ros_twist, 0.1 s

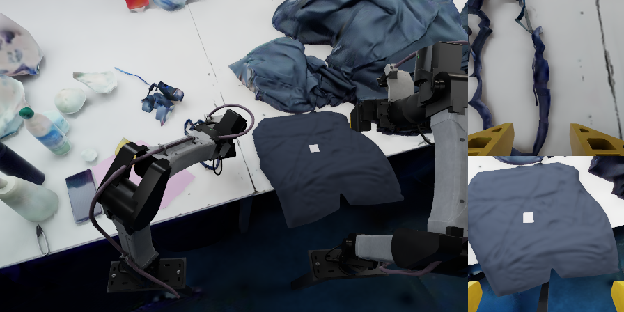R 276 -318 308, 45 2 -89, 0 -100 -2, 94. L 364 75 66, 50 5 -87, 10 -100 0, 40. Camera -105 46 849, 49 -3 -87, -5 -100 0

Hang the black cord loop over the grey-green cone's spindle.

right_twist: {linear: {x: 0.000, y: 0.000, z: 0.000}, angular: {x: 0.00, y: 0.00, z: 0.00}}
right_gripper: {position: 0.094}
left_twist: {linear: {x: 0.000, y: 0.000, z: 0.000}, angular: {x: 0.00, y: 0.00, z: 0.00}}
left_gripper: {position: 0.040}
